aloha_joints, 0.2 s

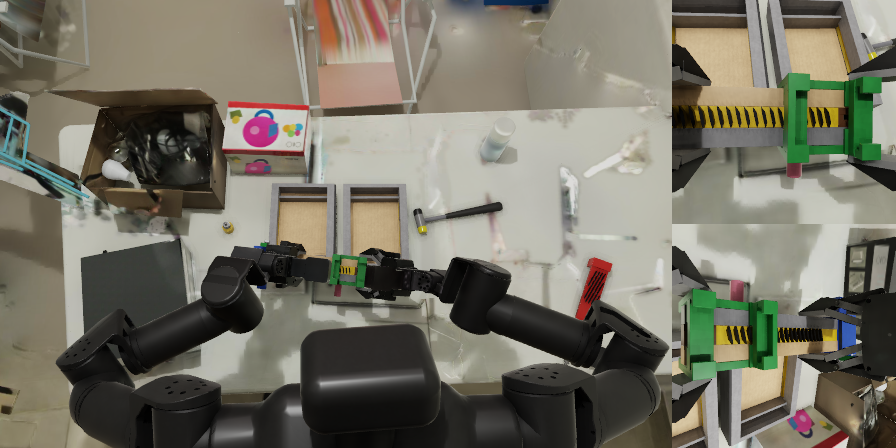R joints -23 -53 60 -129 -12 38 18, 326 -30 150, 30 66 -69, 95 -14 28, 66. L joints -26 51 -60 -131 -27 53 -59, 350 117 143, 22 -30 -93, -95 14 -28, 50. Camera 36 23 1308, 33 0 -94, -3 -100 -1
[-0.454, 0.895, -1.045, -2.285, -0.467, 0.920, -1.028, 0.47, -0.398, -0.923, 1.055, -2.257, -0.207, 0.663, 0.313, 0.62]

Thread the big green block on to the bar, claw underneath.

[-0.454, 0.895, -1.045, -2.285, -0.467, 0.920, -1.028, 0.08, -0.413, -0.880, 1.069, -2.249, -0.197, 0.698, 0.313, 0.56]
